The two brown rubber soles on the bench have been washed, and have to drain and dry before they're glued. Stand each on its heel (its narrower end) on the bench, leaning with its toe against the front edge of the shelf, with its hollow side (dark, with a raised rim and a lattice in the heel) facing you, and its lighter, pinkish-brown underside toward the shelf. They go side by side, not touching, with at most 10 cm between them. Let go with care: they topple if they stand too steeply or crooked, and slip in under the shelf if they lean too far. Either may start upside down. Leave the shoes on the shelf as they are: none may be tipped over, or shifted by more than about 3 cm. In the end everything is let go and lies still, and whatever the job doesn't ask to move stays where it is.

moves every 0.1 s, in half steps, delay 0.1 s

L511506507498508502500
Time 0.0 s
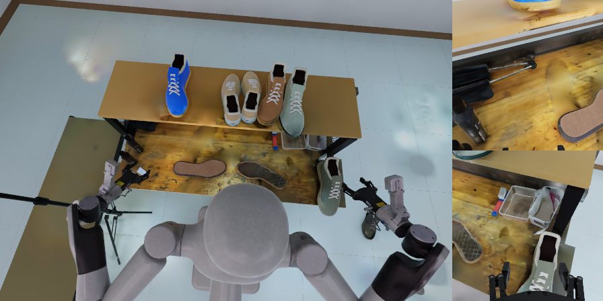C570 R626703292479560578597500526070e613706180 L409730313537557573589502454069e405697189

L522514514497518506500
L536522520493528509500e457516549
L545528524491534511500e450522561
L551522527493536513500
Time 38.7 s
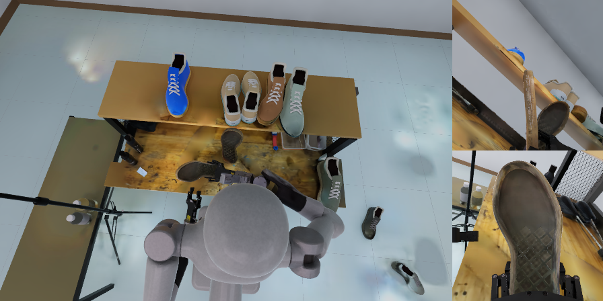C570 R480743315409529529518464592063e610740259 L468745291516461591564434460050e442716177

R500494502
R500494502
R500494502
R500496502
R500496500
hold
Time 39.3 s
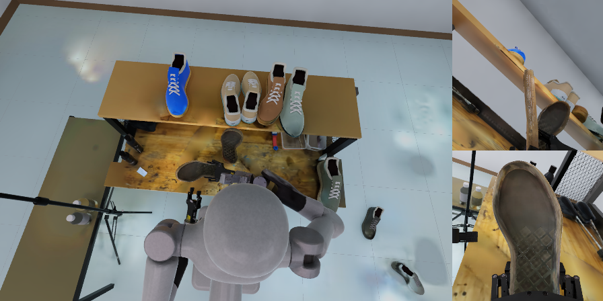C570 R480743315409528529518464591063e610740259 L468745291516461591564434460050e441716177

hold
hold
hold
L502492520
L506484542
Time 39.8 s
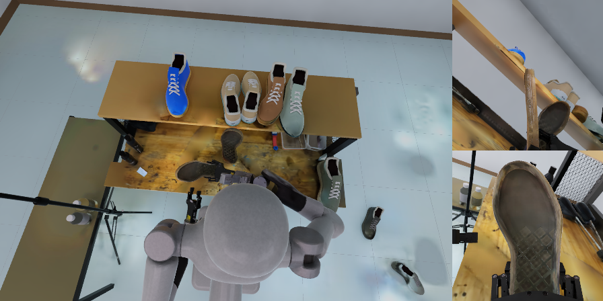C570 R480743315409528529518463591063e610740259 L468745292516462591564434461050e440717178

L512472561e484536522
L511468571504500500500e481546530
L515468563
L512474553
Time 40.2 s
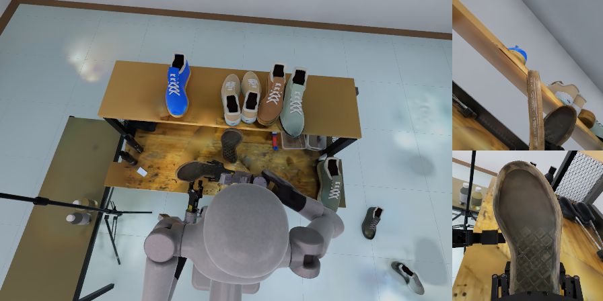C570 R480743315409528529518463591063e610740259 L470741302516462591564434461050e438722181

L508482539
L505484528e484522520
L501492514e481512514
L504496504
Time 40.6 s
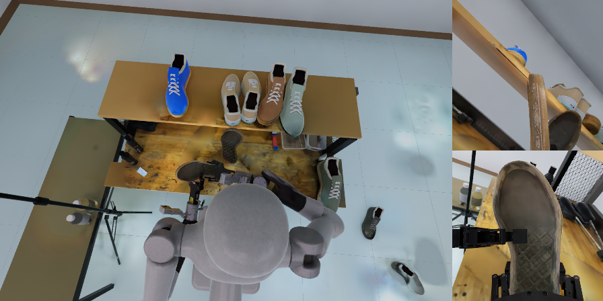C570 R480743315409528529518463591063e610740259 L471737311516461591564434460050e438728185

L502500500500500500460
L502500500500500500460
L500500500500500500462
L498502500500500500480
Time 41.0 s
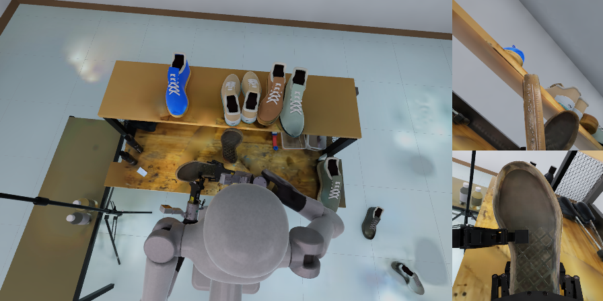C570 R480743315409528529518464591063e610740259 L472736311517460590563434459018e437728185

L498504500500500500485
L498504500500500500485
L498502500500500502486
hold
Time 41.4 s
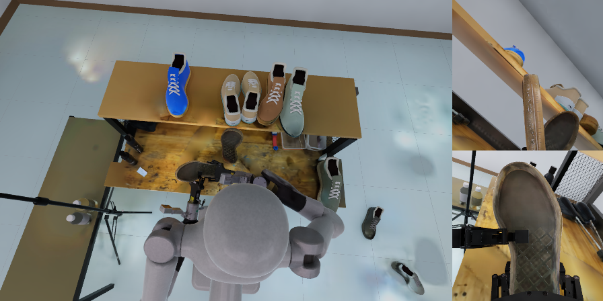C570 R480743315409528529518463591063e610740259 L472736311517460590563434459015e437728185

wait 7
R500500502500500500514
R500500502500500500507
R500500500500500500506
hold
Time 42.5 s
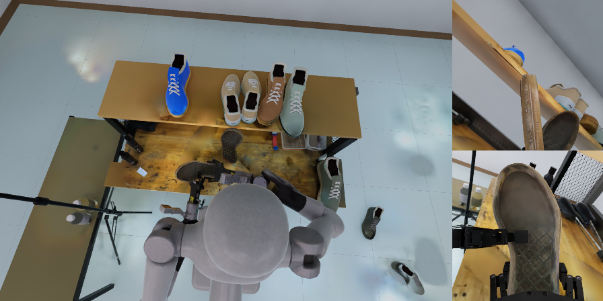C570 R480743315408528529518464591068e610740259 L472736311517460590563434459014e437728186

hold
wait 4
R504494498
R509488493
R521480488
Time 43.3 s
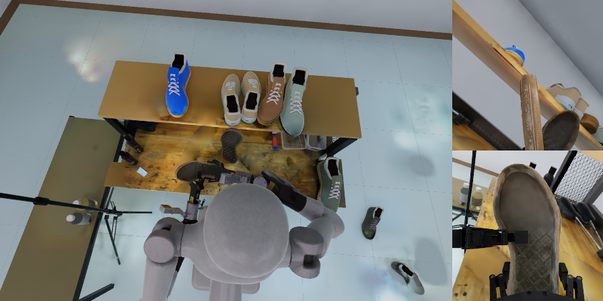C570 R480742314409528529518464591069e610739259 L472737311517460590564435459014e437728186

R531476485
R542478480 Le484500506
R547482473 Le483502506
R558492482494490499500 L505492506502508504490
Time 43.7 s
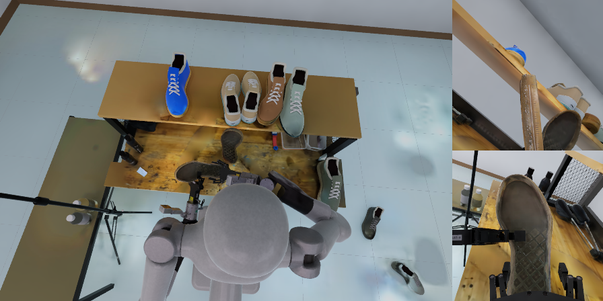C570 R487737311408527530519463591069e616736255 L471737311517461590564435460014e435728186

R566502493490480501500 L503488514503514508490
R585504505490478497500e540460474 L500480522505524514490
R597498504489478493500e538458474 L503476526508530517490
R601488506491486491500 L503472528510532521490
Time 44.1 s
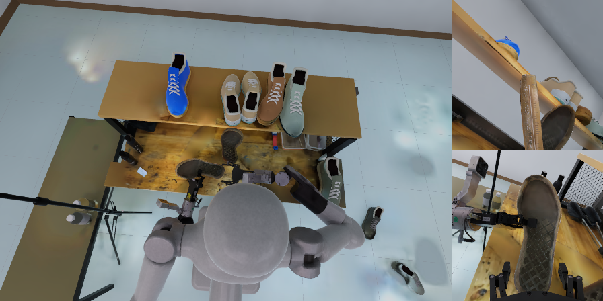C570 R498735309405528516506468594069e624729250 L472736313527461588562437453014e429729189

R603482507493494489500 L505472528508532521490
R603476503494498484500 L505472530508530521490
R601474504496500482500 L505470532508530521490
R599468502496502482500e530436461 L504472534508530523490
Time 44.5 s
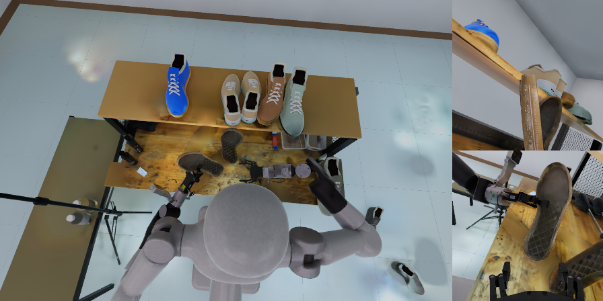C570 R521730308407536506496474596069e632715243 L473731319554464576557449435014e412728200

R599466500496504482500e526434457 L504476534508530523490
R584472497496504484500 L504480536508530523490
R572478497497504486500 L502484540510530521490
R552484497497504490500 L500488542510530521490
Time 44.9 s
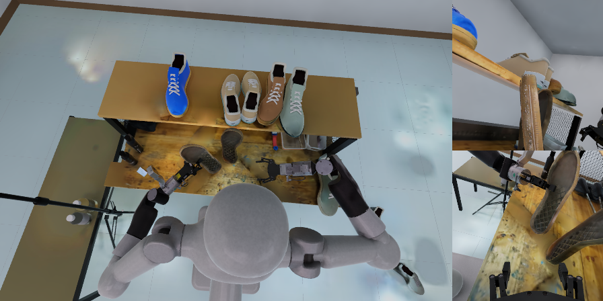C570 R538723308412546507495476597069e637702236 L474728326575470560547460421014e400727214

R538492498497504492500 L499492544510530521490
R520498496 L500494540508530521490
R508502497 L500496540508528521490
L504496540508528523490
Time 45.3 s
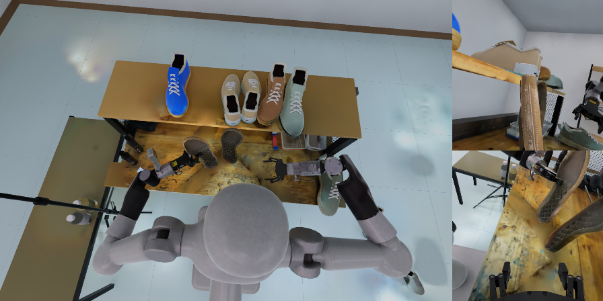C570 R545721308414550508496477597069e638695232 L475728333589480540533470410014e393726232

L508496539508528523490
L508492535508528521490
L506492534506528521490
L501490530506524519490
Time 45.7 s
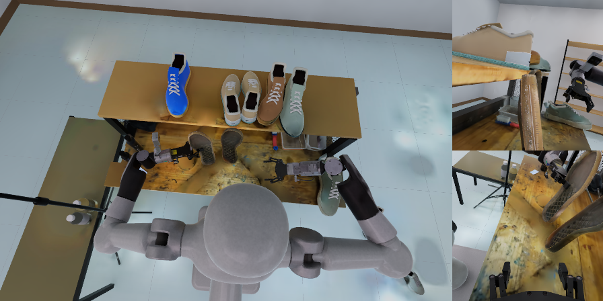C570 R545721308414550508496477597069e638695232 L476729338598494518516477404014e392724249

L499488526506518516490
L500490518503512510490
L501492514503508508490
L501496508502504504490e494480521
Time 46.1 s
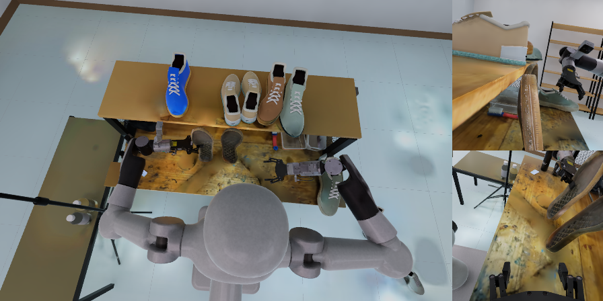C570 R545721308414550508496477597069e638695232 L477728341600502506506480402014e394724260

L499496506e493482509
L495502507
L497500506
L496498504
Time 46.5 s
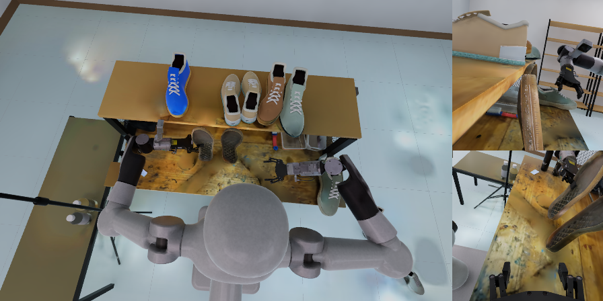C570 R545721308414550508496477597069e638695232 L477728342600504504504480402014e393722263

L498498502
hold
hold
hold
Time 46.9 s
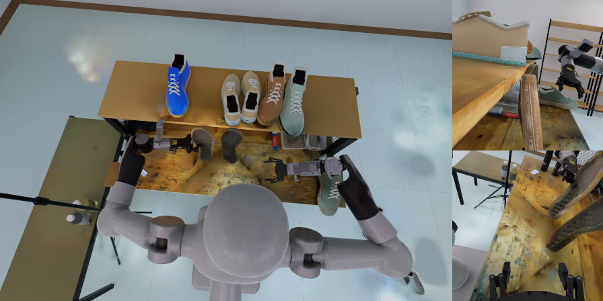C570 R545721308414550508496477597069e638695232 L477727342600504504505481402014e393722263

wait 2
L500502504
L501502506
L501504506
L501504506502502500490
L501506506e497486512
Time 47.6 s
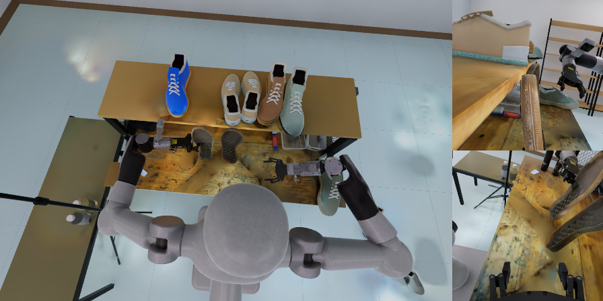C570 R545721308414550508496477597069e638695232 L477728343600504504505481402014e393722264

L503502506e493482511
L499506506
L501504506
L501504506502500500490
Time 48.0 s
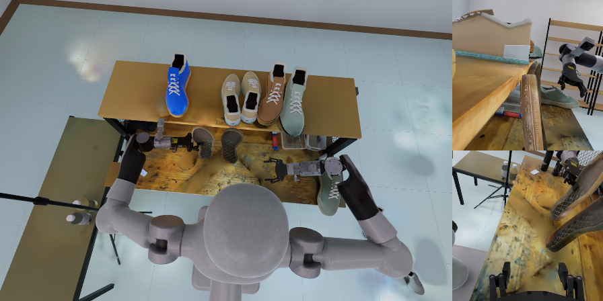C570 R545721308414550508496477597069e638695232 L477728344600504504504482402014e393720265

L503504506
L501504506e499490512
L500504504502502500490e497486510
L498506504
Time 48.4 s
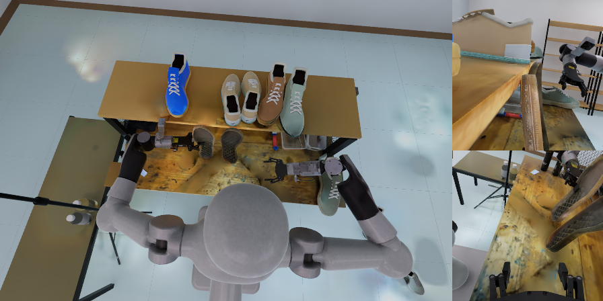C570 R545721308414550508496478597069e638695232 L477729345600504503504483402014e394720267

L500506502
L500508500
L500508500
L500510498e496490502
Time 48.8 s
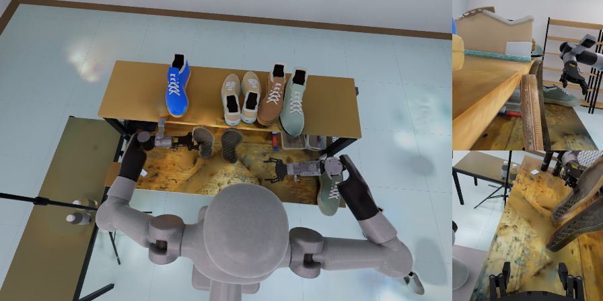C570 R545721308414550508496478597069e638695232 L477730346600504503504484401014e393719267

L502510498e494488505
L500510500
L498514500
L500500500500500500490
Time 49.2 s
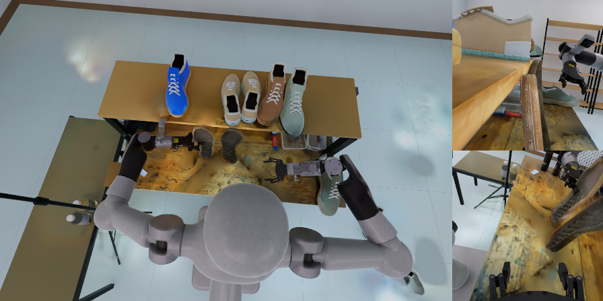C570 R545721308414550508496478597069e638695232 L478731345600503503503484401014e393718268

hold
hold
hold
L500502500500500500540
L500502500500500500540
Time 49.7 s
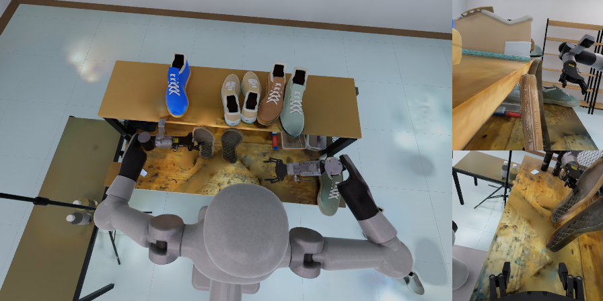C570 R545721308414550508496478597069e638695232 L478731346600503503503484401017e393718268

L500502500500500500540
L500502500500500500529
L500502500500500500516
L500502500500500500507
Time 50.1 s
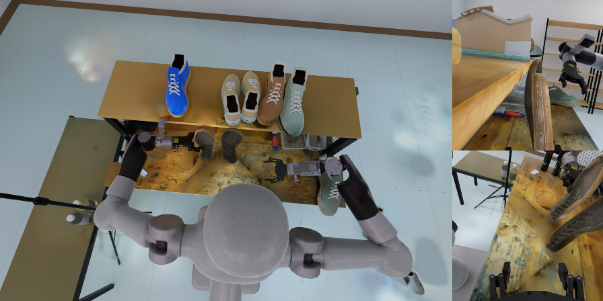C570 R545721308414550508496478597069e638695232 L478731346600503503503484401064e393718268

hold
hold
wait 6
L496500500500492500500
L492500501500484500500
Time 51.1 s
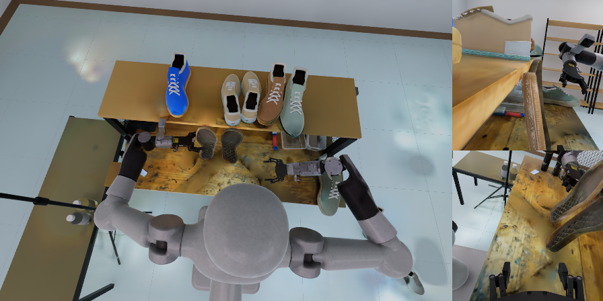C570 R545721308414550508496478597069e638695232 L478731346600503504504484401068e392717267

L484500502500476500500
L480502500500472500500
L476504497498470502500
L474504497498470502500
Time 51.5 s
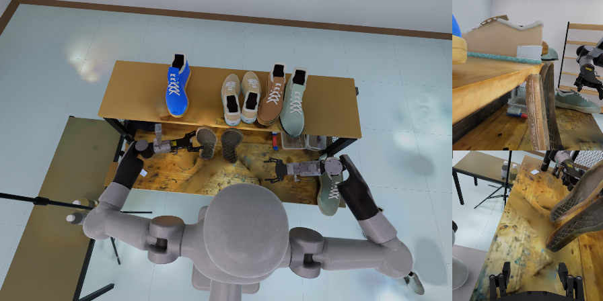C570 R545721308414550508496478597069e638695232 L474730347598502522522485404068e387711259

L471502493498472502500
L470502487496472502500
L469500475496474502500
L472498463498478502500
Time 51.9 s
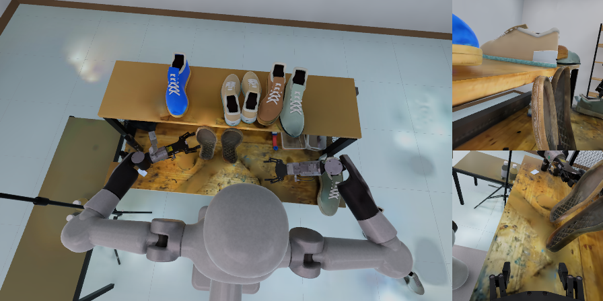C570 R545721308414550508496478597069e638695232 L468729346590501543543485411068e382695252

L477500448496482504500
L480498440494486505500
L488496441496492504500
L492494446496494502500
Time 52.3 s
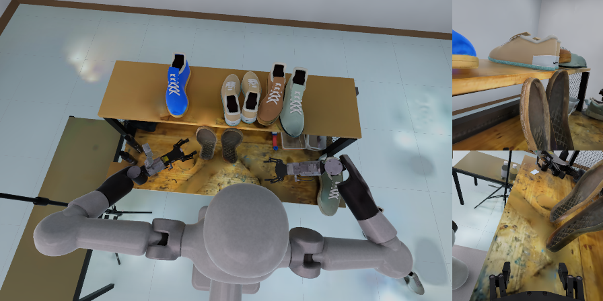C570 R545721308414550508496478597069e638695232 L464726337584502554553485417068e383671252

L496492462
L498494476
L497496490
hold
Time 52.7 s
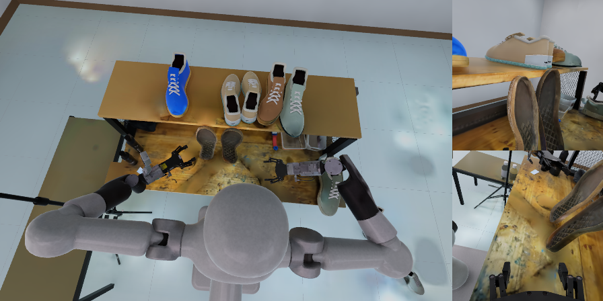C570 R545721308414550508496478597069e638695232 L463725330583503555555484418068e386661252

hold
hold
hold
hold
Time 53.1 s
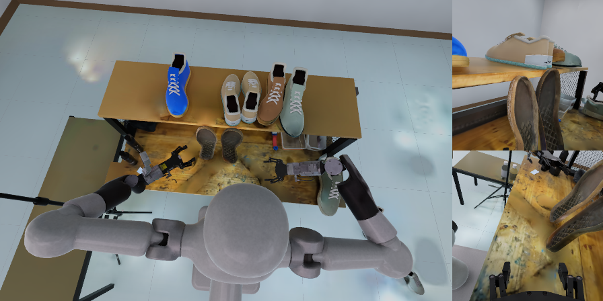C570 R545721308414550508496478597069e638695232 L463725330583503556555484418068e386661252

hold
hold
hold
hold
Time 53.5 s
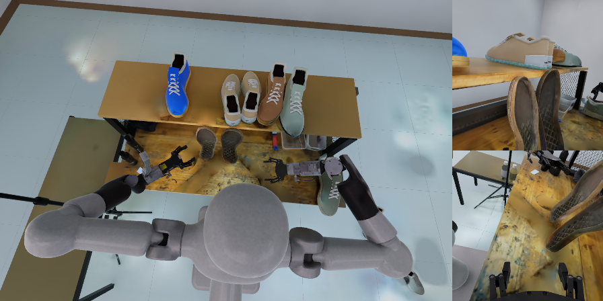C570 R545721308414550508496478597069e638695232 L463725330583503556555484418068e386661252

hold
hold
hold
hold
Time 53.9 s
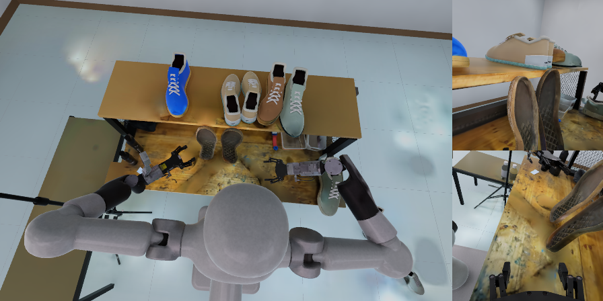C570 R545721308414550508496478597069e638695232 L463725330583503556555484418068e386661252

done
